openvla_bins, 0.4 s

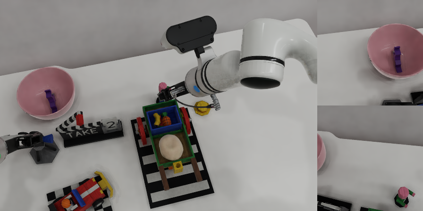R 30 -30 739, -34 10 94, 86 -36 35, 36. L -296 71 703, -4 -4 100, 100 -8 3, 58. Camera 804, 0 -46 -89

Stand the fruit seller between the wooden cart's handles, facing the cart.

132 124 144 140 136 118 155 128 128 128 128 128 128 255
